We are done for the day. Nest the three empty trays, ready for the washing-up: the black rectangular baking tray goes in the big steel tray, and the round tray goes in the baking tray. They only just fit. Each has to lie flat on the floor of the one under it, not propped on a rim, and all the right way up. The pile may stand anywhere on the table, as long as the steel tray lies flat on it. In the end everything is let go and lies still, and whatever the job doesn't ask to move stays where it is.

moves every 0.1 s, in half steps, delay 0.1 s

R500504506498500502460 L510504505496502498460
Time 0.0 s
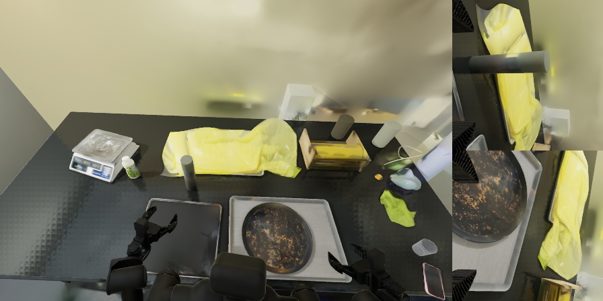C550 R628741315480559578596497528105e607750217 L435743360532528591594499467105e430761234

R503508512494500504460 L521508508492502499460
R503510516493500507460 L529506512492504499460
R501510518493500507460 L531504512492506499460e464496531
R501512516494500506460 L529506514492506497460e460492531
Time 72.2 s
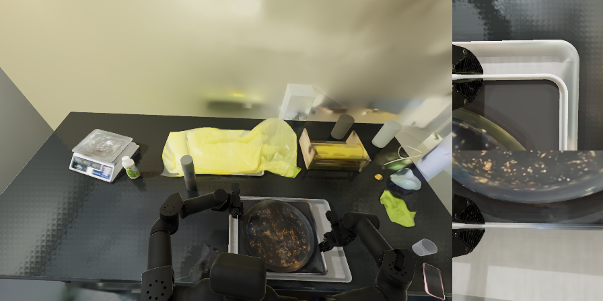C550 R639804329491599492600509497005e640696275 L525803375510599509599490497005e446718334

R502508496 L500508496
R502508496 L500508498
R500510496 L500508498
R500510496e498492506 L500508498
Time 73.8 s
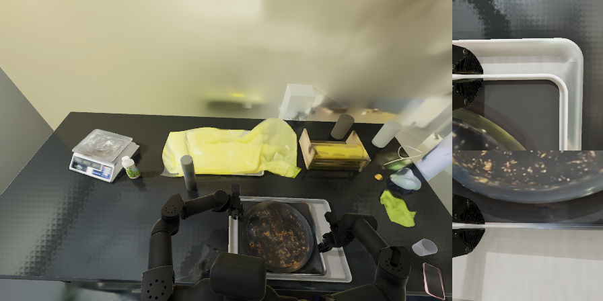C550 R639807329490599492600509497005e639695277 L525807375510599509599490497005e447720334

R502508496 L500506498
R502508496 L502506498
R502510494 L502508498
R502508494 L500508496
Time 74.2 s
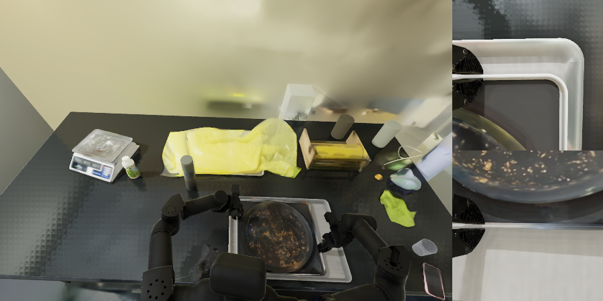C550 R639808329490599492600509497005e639695277 L525807375510599509599490497005e447720334

R502508494 L500506496
R502508496 L500506498
R502508496 L500506498
R502508496 L502506498
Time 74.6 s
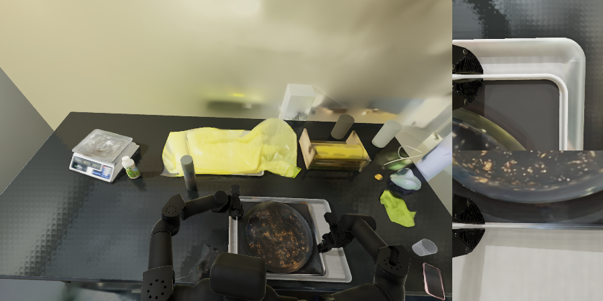C550 R639809329490599492599509497005e639696277 L525808375510599509599490497005e447720334

R502510496 L500508498
R502508496 L500508498
R502508496 L500508498
R502510496 L500508498
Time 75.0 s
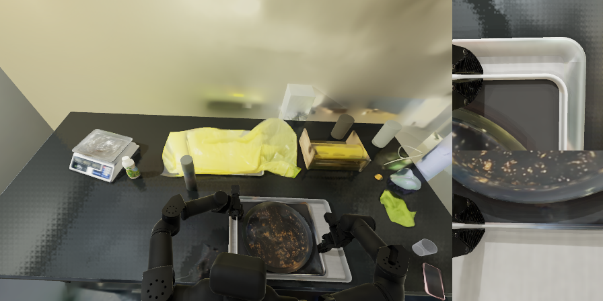C550 R639809329490599492599509496005e639696278 L525809375510599509599490497005e447721334

R502510494 L500510496
R500500500 L500500500
hold
hold
hold
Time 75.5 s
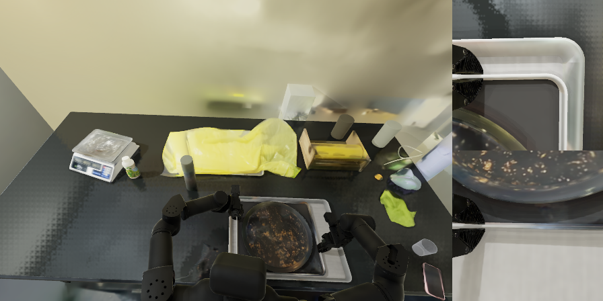C550 R639809329490599492599509497005e639696278 L525809375510599509599490497005e448721334

hold
R502500496500500500514 L502500498500500500514
R502500498500500500507 L502500498500500500507
R500498496500500500505 L500496498500500500505
R500496496 L500494498
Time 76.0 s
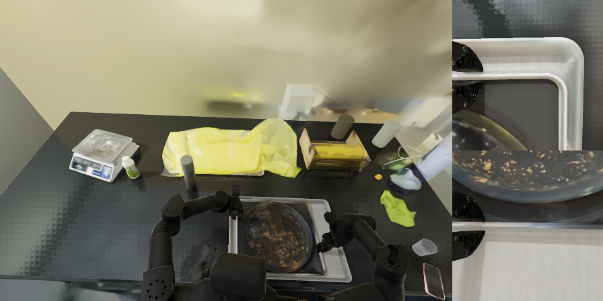C550 R639809329491599492600509496011e639696278 L525808375510599509599490497011e448720334

R498484498 L498484500
R498474498 L498476500
R498448502500500502505 L498450502500500500505
R498426502500500502505 L498426502500500500505
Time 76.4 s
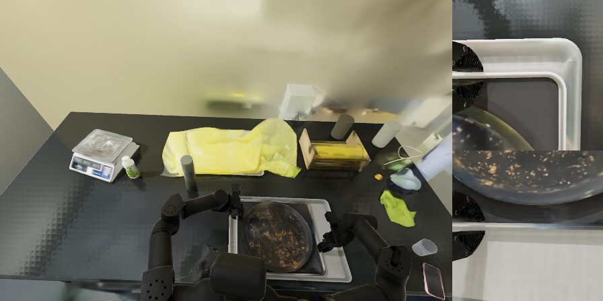C550 R639805328491599491600509496012e639694276 L525804374510599509599490496012e446718334

R499410508504500500508 L500408506502500498508
R498404506504500500506 L502404504502500498506
R498402506502500502540 L500404504502500500540
R499402508502500502540 L500404504502500500540
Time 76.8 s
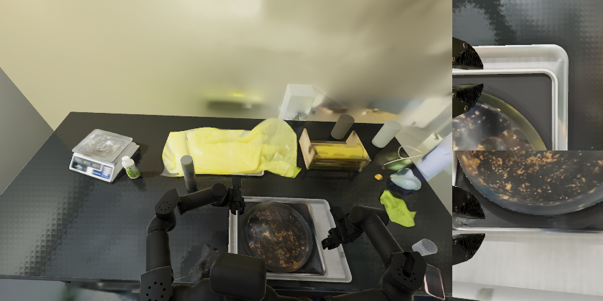C550 R639787328490599490599509496024e640690273 L525786375510599509599490496023e443712335

R503442508504500500540 L500442504502498498540
R501482508504500500527 L500482504502498498528
R500500498500500500516 L496504498498500500517
R500502498500500500507 L498504498498500502508
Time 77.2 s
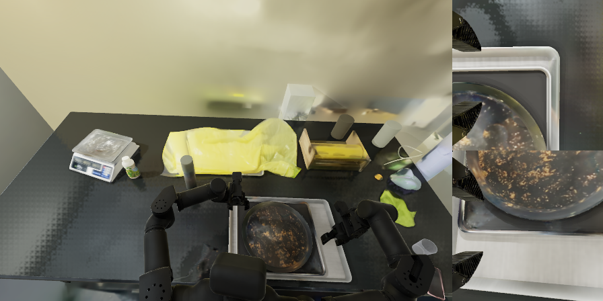C550 R639777329490599492599510496072e640687272 L525776375511599509599489496071e442707336

L498504500
hold
hold
hold
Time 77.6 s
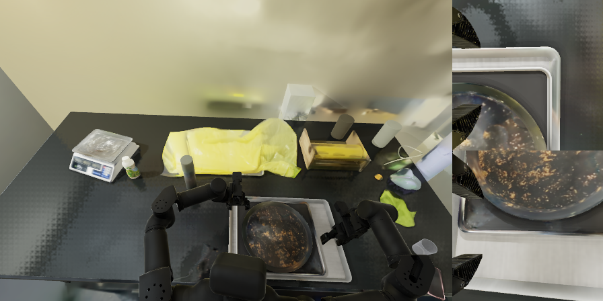C550 R639777329490599492599510497073e640687272 L525776375510599509599490497073e442707336

hold
hold
hold
hold
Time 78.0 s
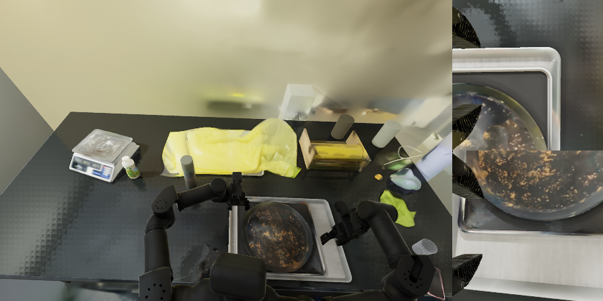C550 R639777329490599492599510496073e640687272 L525776375510599509599490497073e442708336

hold
hold
hold
hold
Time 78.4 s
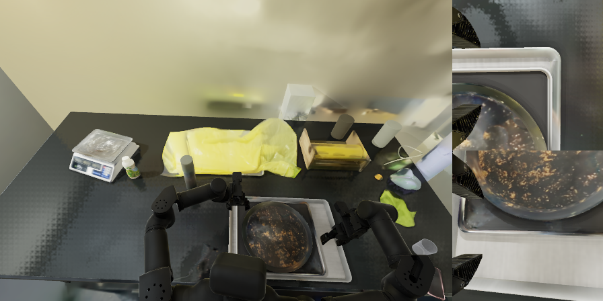C550 R639777329490599492599510496073e640688272 L525776375510599509599490497073e442708336

hold
hold
hold
hold
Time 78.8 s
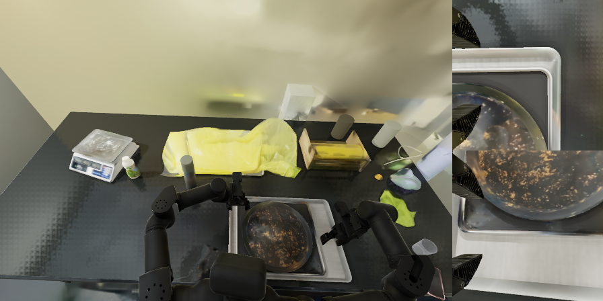C550 R639777329490599492599510496073e640688272 L525776375510599509599490497073e442708336

done
